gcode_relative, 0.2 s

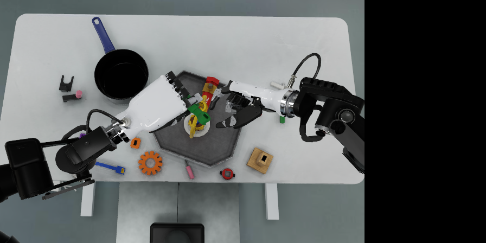R 365 -75 314, -37 89 -28, 90 26 -34, 40, tips -53 106 197, -55 182 186, -64 128 153, -84 130 144, -104 131 134. L 382 -27 330, 6 -74 -67, 44 -58 69, 20, tips 38 129 191, 45 179 195, 56 131 159, 76 135 150, 96 137 141. Camera 181 -6 993, 24 0 -97, 2 -100 0

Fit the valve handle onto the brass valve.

T1 G91 G1 X0.2 Y0.3 Z0.4 A0.0 B0.0 C0.0 S37.4
T2 G91 G1 X0.0 Y0.3 Z-0.9 A0.0 B0.1 C0.1 S0.0
